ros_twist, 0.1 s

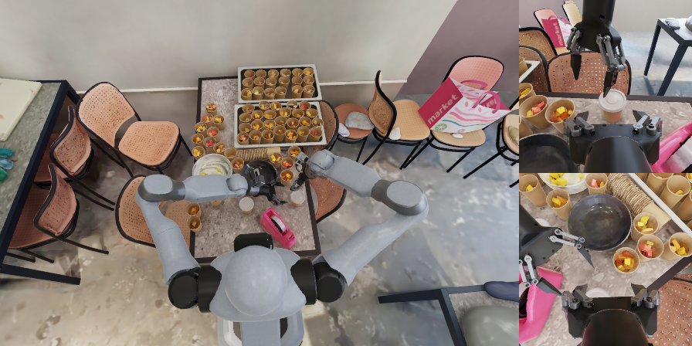R 488 -216 137, 18 26 -95, 80 -60 -1, 89. L 440 -166 114, 6 -78 -62, -100 -8 0, 89. Camera -85 -9 1356, 47 -3 -88, -7 -100 -1

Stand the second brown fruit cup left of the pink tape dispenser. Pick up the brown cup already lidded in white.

right_twist: {linear: {x: 0.094, y: 0.024, z: 0.066}, angular: {x: 0.01, y: -0.02, z: -0.73}}
right_gripper: {position: 0.089}
left_twist: {linear: {x: 0.011, y: 0.094, z: 0.062}, angular: {x: 0.00, y: 0.00, z: 0.10}}
left_gripper: {position: 0.090}
